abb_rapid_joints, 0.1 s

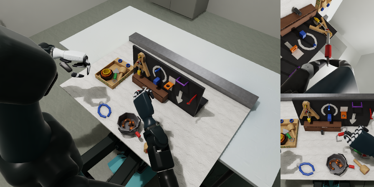R joints -40 -46 41 -22 -91 2 -15, 446 -58 279, 77 63 -15, -35 60 72, 3, tips -8 81 196, 0 106 194, -12 80 139, -35 88 135, -57 99 133. L joints -25 70 -4 -23 -19 -11 -36, 341 220 270, -21 -71 -67, 88 -44 20, 15, tips -15 90 186, -7 158 172, 5 111 123, 28 117 119, 51 127 115. Camera 28 -422 942, 47 43 -77, 67 -74 0
T_ROB_R: MoveAbsJ [-40.5,-45.8,41.2,-21.9,-90.9,2.2,-14.7], vmax, fine, tool0;
T_ROB_R: g_MoveTo 3.1;
T_ROB_R: Set_thumb [-7.6,81.4,196.4];
T_ROB_R: Set_index [-0.2,105.8,194.1];
T_ROB_R: Set_middle [-12.1,80.2,138.6];
T_ROB_R: Set_ring [-34.9,88.4,134.7];
T_ROB_R: Set_little [-57.3,99.3,133.3];
T_ROB_L: MoveAbsJ [-25.2,70.0,-3.9,-23.3,-19.3,-11.1,-36.3], vmax, fine, tool0;
T_ROB_L: g_MoveTo 14.6;
T_ROB_L: Set_thumb [-15.0,90.5,186.5];
T_ROB_L: Set_index [-6.9,158.3,172.1];
T_ROB_L: Set_middle [4.9,110.8,123.1];
T_ROB_L: Set_ring [28.0,117.2,118.8];
T_ROB_L: Set_little [51.2,127.4,115.0];

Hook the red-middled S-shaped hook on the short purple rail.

T_ROB_R: MoveAbsJ [-42.0,-47.3,41.7,-22.1,-94.2,1.0,-11.5], vmax, fine, tool0;
T_ROB_R: g_MoveTo 0.0;
T_ROB_R: Set_thumb [-7.6,81.3,196.4];
T_ROB_L: MoveAbsJ [-16.1,70.8,3.3,-24.7,-16.7,-9.2,-36.1], vmax, fine, tool0;
T_ROB_L: g_MoveTo 20.4;
T_ROB_L: Set_index [-6.9,158.2,172.1];
